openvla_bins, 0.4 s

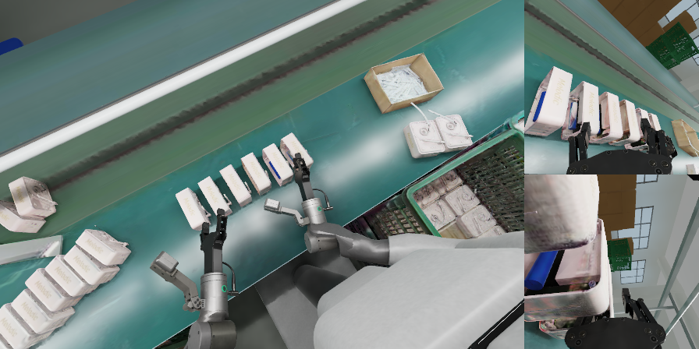R 110 -49 769, -22 -93 31, 7 -33 -94, 29. L -126 116 624, -13 -79 61, 60 -55 -59, 72. Camera 815, 0 -30 -95

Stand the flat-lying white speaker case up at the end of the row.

126 135 110 126 107 92 106 128 128 128 128 128 128 255
